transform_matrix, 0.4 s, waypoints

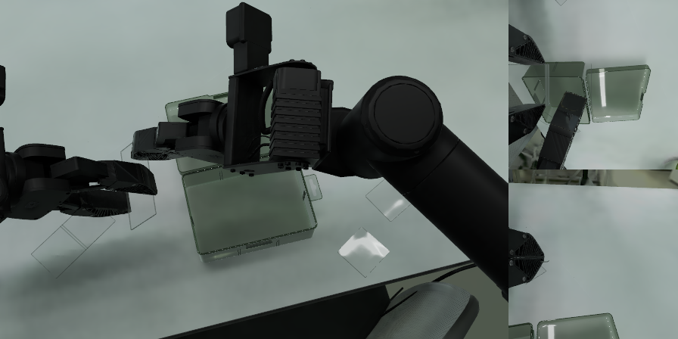R 491 69 136, 34 65 -68, -7 -70 -71, 1. L 441 92 125, 0 -70 -71, 0 -71 70, 49. Camera 149 19 845, 37 -9 -93, -24 -97 0
right matrix: 0.937 -0.072 0.343 0.491 -0.292 -0.703 0.649 0.069 0.195 -0.708 -0.679 0.136; gripper: 0.001
left matrix: 1.000 0.002 -0.003 0.441 -0.001 -0.710 -0.704 0.092 -0.003 0.704 -0.710 0.125; gripper: 0.049

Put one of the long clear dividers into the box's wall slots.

right matrix: 0.937 -0.074 0.341 0.491 -0.292 -0.704 0.648 0.069 0.192 -0.706 -0.681 0.136; gripper: 0.000
left matrix: 1.000 0.001 -0.005 0.440 -0.003 -0.711 -0.703 0.096 -0.004 0.703 -0.711 0.131; gripper: 0.066
